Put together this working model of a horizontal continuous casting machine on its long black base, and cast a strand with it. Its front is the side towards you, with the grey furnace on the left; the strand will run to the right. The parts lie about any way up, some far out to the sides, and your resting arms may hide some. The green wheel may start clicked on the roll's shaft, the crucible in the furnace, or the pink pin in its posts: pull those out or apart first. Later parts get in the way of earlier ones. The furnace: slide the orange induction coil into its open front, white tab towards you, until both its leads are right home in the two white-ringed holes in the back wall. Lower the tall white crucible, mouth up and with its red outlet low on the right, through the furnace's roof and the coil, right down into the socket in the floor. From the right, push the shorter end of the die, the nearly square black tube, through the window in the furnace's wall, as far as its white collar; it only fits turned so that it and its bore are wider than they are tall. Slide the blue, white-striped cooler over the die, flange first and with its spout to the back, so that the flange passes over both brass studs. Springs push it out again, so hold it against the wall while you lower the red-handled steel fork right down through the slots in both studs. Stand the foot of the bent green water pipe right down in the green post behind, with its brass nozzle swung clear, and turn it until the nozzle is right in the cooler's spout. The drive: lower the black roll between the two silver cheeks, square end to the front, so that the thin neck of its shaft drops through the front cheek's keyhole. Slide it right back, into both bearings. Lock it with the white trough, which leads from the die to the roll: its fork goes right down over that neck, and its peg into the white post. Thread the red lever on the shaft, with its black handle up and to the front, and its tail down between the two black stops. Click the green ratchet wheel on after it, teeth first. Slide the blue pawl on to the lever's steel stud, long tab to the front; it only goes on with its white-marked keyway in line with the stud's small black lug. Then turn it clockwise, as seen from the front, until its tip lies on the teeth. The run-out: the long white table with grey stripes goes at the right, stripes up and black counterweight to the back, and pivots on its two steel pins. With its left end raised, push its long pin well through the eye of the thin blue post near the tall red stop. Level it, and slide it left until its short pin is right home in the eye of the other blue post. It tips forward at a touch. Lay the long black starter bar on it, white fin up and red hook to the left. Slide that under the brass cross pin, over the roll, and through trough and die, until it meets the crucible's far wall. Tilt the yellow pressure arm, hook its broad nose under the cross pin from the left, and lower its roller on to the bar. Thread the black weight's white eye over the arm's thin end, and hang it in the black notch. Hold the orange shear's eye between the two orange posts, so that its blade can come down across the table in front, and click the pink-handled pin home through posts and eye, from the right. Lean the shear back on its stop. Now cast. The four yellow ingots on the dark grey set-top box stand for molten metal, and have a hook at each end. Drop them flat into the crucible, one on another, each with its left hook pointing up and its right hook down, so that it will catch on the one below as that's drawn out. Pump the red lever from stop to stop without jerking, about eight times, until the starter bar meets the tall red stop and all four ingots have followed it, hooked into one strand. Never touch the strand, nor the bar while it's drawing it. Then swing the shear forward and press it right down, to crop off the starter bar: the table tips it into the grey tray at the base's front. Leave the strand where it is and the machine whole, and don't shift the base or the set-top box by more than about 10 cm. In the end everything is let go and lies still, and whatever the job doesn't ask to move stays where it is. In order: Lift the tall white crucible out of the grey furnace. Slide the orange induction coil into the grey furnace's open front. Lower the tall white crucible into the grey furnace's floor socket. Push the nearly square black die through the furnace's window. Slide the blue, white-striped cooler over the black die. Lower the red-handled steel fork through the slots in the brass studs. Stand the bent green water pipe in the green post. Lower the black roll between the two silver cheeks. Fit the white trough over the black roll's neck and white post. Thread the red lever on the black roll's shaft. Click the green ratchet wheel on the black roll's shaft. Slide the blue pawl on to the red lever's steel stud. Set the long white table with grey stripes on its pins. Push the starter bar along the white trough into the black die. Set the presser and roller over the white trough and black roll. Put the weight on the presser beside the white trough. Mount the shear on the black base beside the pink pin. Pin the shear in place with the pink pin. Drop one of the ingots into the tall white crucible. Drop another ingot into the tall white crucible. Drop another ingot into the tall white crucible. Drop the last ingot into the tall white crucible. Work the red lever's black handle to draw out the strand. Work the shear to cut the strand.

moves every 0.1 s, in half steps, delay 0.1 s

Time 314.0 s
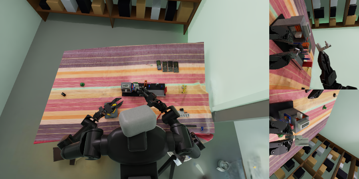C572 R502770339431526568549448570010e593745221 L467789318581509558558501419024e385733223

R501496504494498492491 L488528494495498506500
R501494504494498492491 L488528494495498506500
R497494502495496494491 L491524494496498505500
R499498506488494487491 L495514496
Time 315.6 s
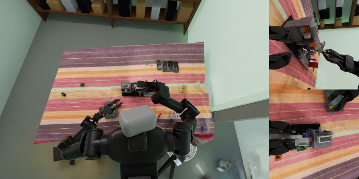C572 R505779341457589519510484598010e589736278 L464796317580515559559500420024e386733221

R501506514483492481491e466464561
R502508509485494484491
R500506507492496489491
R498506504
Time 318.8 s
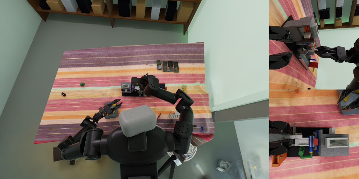C572 R506791344476597501502500600010e579729292 L464796317580515559559500420024e386733221

R499512498
R499512498
R499512498
R499512498
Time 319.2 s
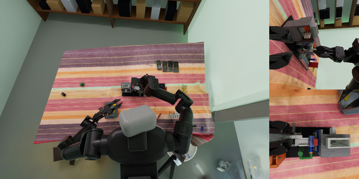C572 R506793344476597501502499600010e579730291 L464796317580515559559500420024e386733221

R499510498
R499510498
R499510498
R499510498
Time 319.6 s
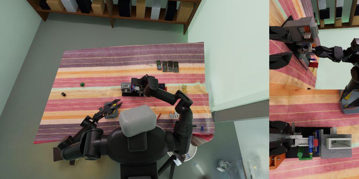C572 R506795343476597501502499600010e579731291 L464796317580515559559500420024e386733221

R500510500
R500510500
R499510498
R499510498
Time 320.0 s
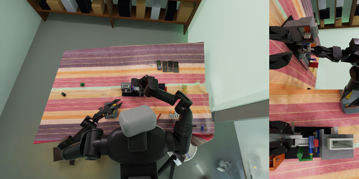C572 R506797343476597501502500600010e578732290 L464796317580515559559500420024e386733221

R500510497e497512490
R500506500e497512490
R499504498
hold
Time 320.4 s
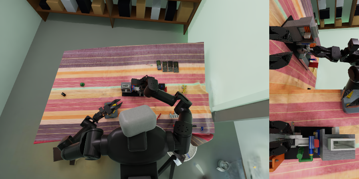C572 R506798343476597501502499600010e578733289 L464796317580515559559500420024e386733221

hold
hold
R500500497498500501516
R502500499498500501516
R500502500500500500514
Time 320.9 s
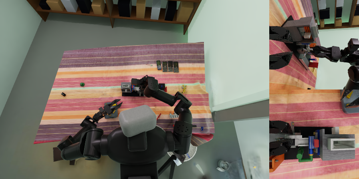C572 R505798343475597501502500600015e578733289 L464796317580515559559500420024e386733221

R502502499500500500506
hold
hold
hold
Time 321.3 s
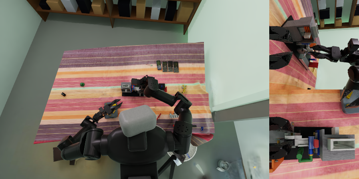C572 R505798343475597501502500600024e578733289 L464796317580515559559500420024e386733221

hold
R503488500
R506478501
R508470501
R507472502
R510474500499498498500
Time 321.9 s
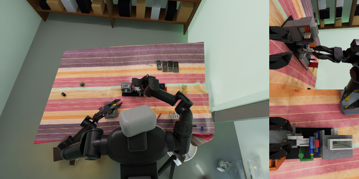C572 R506794343475597500502500600024e579732289 L464796317580515559559500420024e386733221

R512474496497496500500
R514472495497496500500
R511472494496494498500
R512470496496494498500
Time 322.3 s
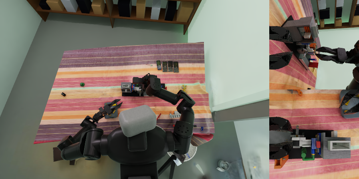C572 R509789342475597497500503600024e582729291 L464796317580515559559500420024e386733221

R512472496496494498500
R516478491493490498500
R518484484490486497500e523464517
R521488481490486497500e526460518
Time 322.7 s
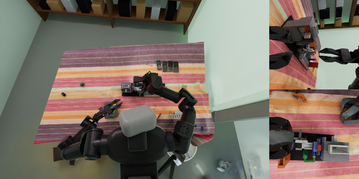C572 R511785339477597491493508599024e584725293 L464796317580515559559500420024e386733221

R523486487492486496500
R521488484492486496500
R521490481489486496500
R520490480488486497500e517464512
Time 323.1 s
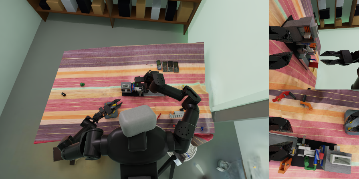C572 R515783335480596481483515597024e588719295 L464796317580515559559500420024e386733221

R519490483489486498500e518460514
R525490486490488497500
R524494482490488497500
R521496479489488498500
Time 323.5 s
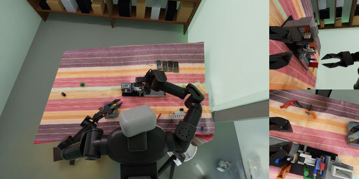C572 R519781330483594471473524593024e591714297 L464796317580515559559500420024e386733221

R521496479487488500500e515470506
R516498488492492499500e513464510
R520498493494494499500
R518500481491490502500
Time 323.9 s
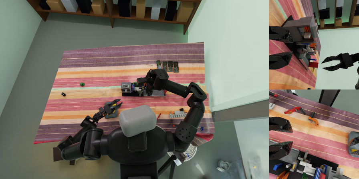C572 R522780326485592463466530589024e594710297 L464796317580515559559500420024e386733221

R522502476488490501500
R521504474488490501500e511478502
R519502478490492500500e509472506
R521500484492492499500
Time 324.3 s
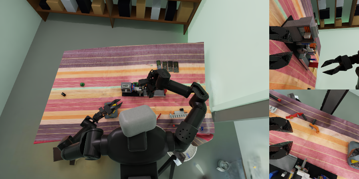C572 R525780321486588455459536584024e596708297 L464796317580515559559500420024e386733221

R518502481490492503500
R520504477488492504500
R522504476487492502500e512484499
R521502474488492501500e508478501
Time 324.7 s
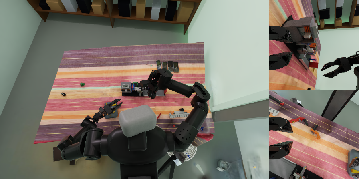C572 R528780316487584448452541578024e598706296 L464796317580515559559500420024e386733221

R516502491
R514502489494496502500
R517502482490494507500
R520504477489494506500e512488496
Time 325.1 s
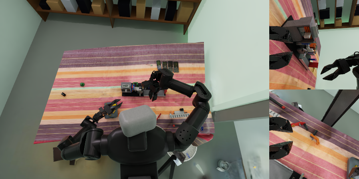C572 R531781313488581442448544573024e599704296 L464796317580515559559500420024e386733221

R519502475489494506500e510484497
R523502480491494504500
R517502489494498502500
R515502486492498503500
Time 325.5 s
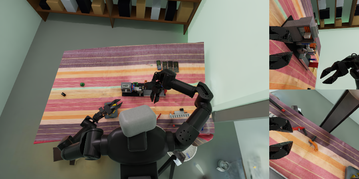C572 R534781308487576437443547567024e601702295 L464796317580515559559500420024e386733221

R517502479489496508500e508490497
R522504476489496508500e509488496
R525502481489496506500
R523502480490496507500
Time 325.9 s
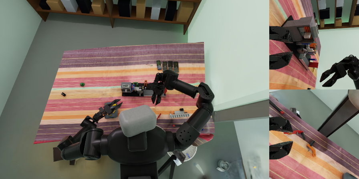C572 R537781304485571431438548562024e603702293 L464796317580515559559500420024e386733221

R523504480490496510500
R524502479490498513500
R525502481490500513500e513494490
R527500482490498513500e511492492
